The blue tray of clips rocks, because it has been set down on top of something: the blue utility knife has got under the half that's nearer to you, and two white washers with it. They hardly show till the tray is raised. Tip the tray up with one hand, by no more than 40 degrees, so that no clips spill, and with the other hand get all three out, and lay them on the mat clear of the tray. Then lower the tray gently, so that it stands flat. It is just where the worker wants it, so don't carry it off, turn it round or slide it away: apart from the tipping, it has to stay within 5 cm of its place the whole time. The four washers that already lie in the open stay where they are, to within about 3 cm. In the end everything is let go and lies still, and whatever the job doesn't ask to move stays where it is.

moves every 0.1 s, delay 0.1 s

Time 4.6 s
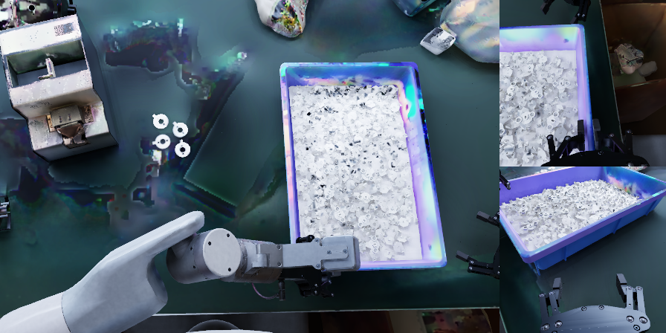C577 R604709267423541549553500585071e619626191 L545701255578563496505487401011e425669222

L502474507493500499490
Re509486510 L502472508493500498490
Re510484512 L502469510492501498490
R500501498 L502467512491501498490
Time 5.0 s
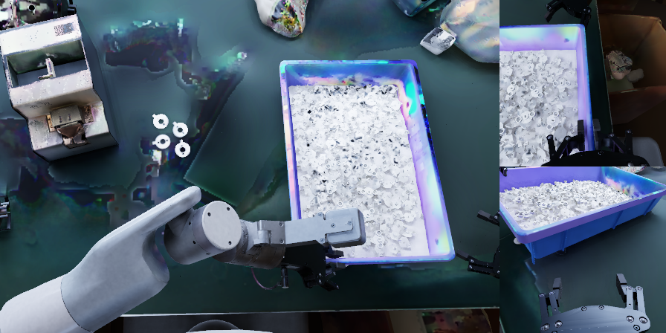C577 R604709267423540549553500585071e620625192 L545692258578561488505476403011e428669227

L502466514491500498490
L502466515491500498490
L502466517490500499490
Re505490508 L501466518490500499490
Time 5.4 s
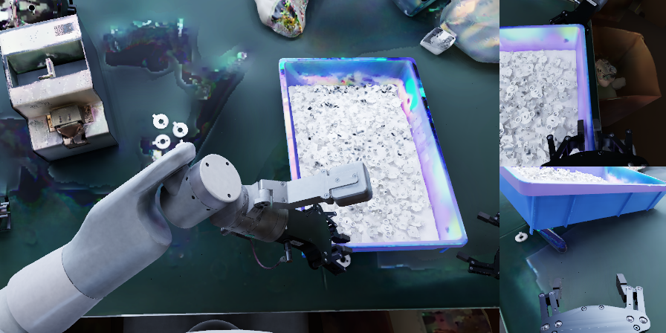C577 R605709267423541549554500584071e621623194 L545680263579558479505461408011e431666237

Re505490508 L501469518491500498490
L498472520492501500490
R500499502 L498475521493501500490
L499477520493500500490
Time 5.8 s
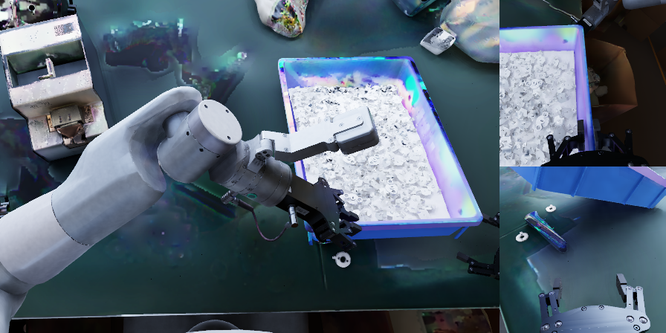C577 R604709267423541549553500584071e622621195 L545669270579553471504448415011e428658252

L500480518494500500490
L500483516495500499490
Re503494506 L500485513495500499490
Re503494506 L500487511496500499491e496483515
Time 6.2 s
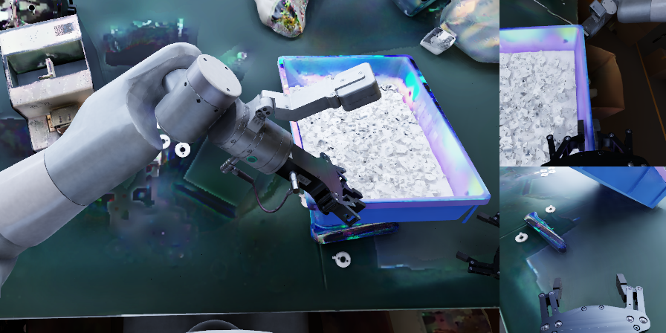C577 R604708267423540550554500584071e622621196 L545662275580550466504440420011e427651260

L500491508e495484513
L500493506499500500491
L500495503
L501497502e497495504
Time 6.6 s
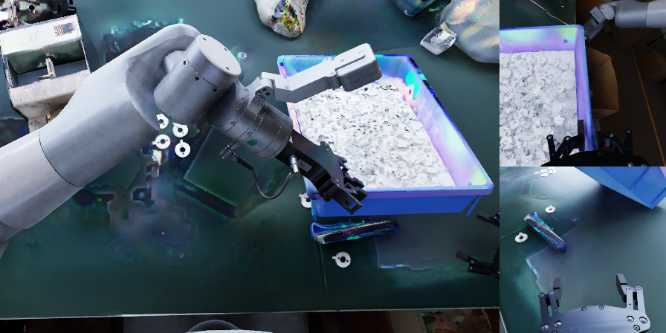C577 R604709267423540549554500584071e623620197 L545661277579549465504438422011e426647264

L501497501e497495503
L500497501
L500497501
L500497501
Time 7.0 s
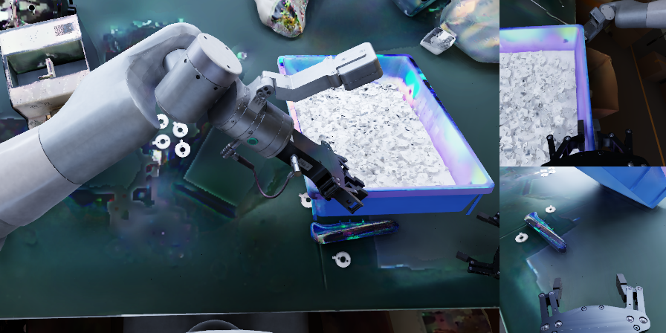C577 R604709267423540549554500584071e623620197 L545660278579550465504438422010e426646264

L500497501
L500498501
L501498500
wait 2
R493503501500496500500
R485507503500491501500
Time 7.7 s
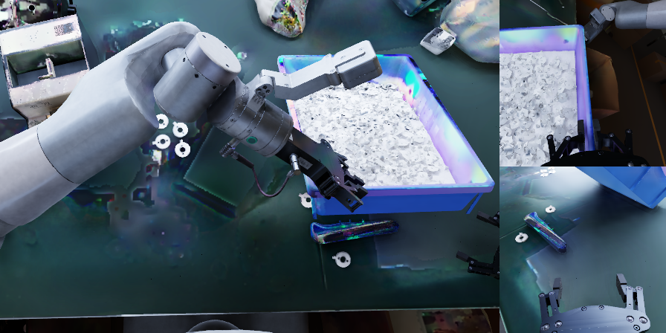C577 R603709267422541547552500586071e622622199 L545660278580549465504438422010e426646264

R473511508502486503500
R466514513503482505500
R461514517504481505500
R462514517503479503500
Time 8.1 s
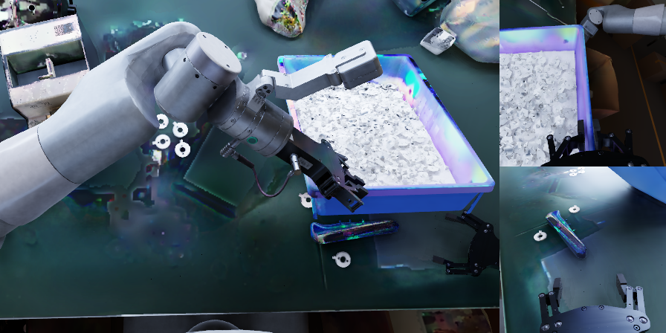C577 R591716267411536528531502595071e620630207 L545660278580549465504438421010e426646264

R463510515503482502500e497504554
R462507511503484502500e494507539
R463504509502489501500e496505520
R467501505502494501500
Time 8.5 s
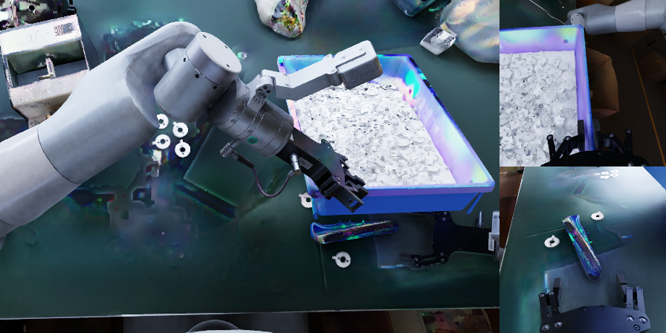C577 R577719270407534512512500599071e619632221 L545660278580549465504438421010e426646264

R475501499500496501500
R481501498500497501500
R489500499
R494500499
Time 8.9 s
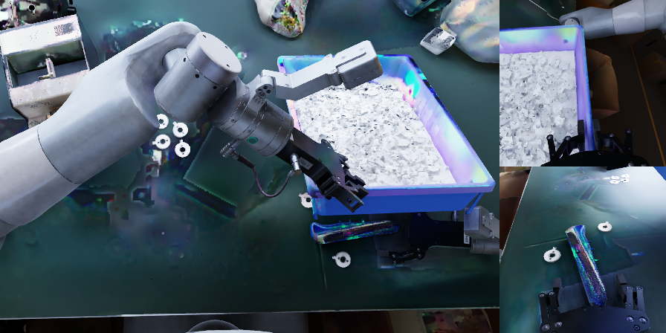C577 R569720270406533508509500600071e619632222 L545660278580549465504438422010e426646264

R498500499
R498500499
R498500499
R498500499
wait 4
R500500499499500500460
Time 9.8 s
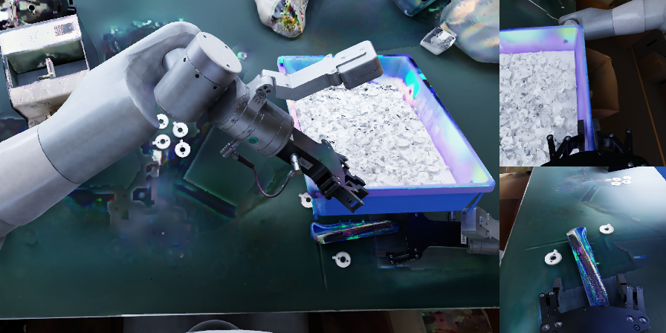C577 R569720269406532508508500600071e619632222 L545660278580549465504438422010e426646264

R500500497499500500460
R501500497500500500460
R502501496500500499461
R501501496500500499472
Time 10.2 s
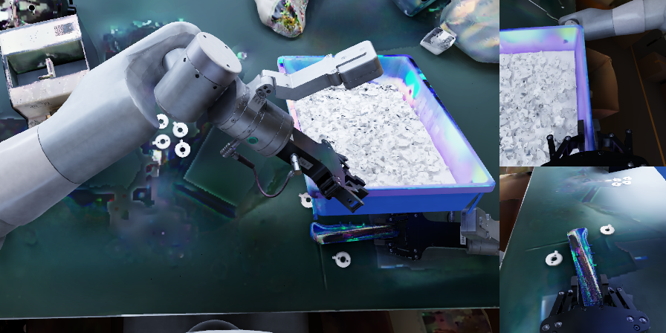C577 R568720269406532508508500600025e619632222 L545660278580549465504438422010e426646264

R501501496499500500476
R494495489499500500476
R488489484500500500476
R467490483499501500490
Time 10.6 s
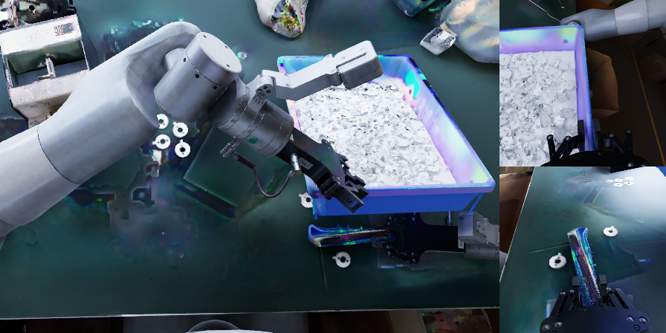C577 R565718266406532508508499600025e620630221 L545660278580549465504438422010e426646264

R448495487
R436495487499501501490
R435496489500502501490
R434497489500502501490
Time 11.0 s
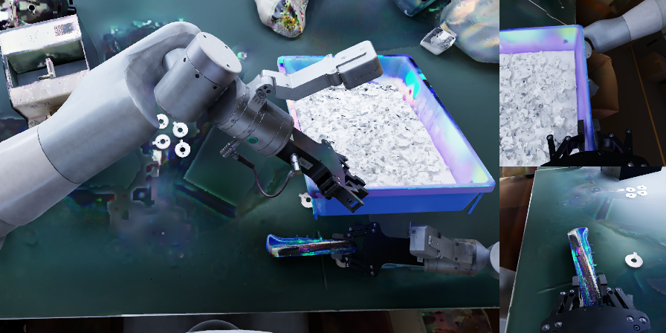C577 R542717262407534511512499599025e622627218 L545660278580549465504438422010e426646264

R433497489499502501490e493517491
R432496489499502502490e490522491
R433496489500503502490
R441499491
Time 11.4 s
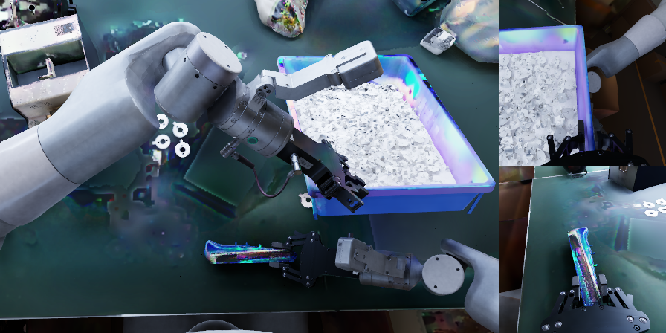C577 R516717258407534515515499599025e619634216 L545660278580549465504438422010e426646264

R450501493499501502490
R467506497
R479508498
R492507500
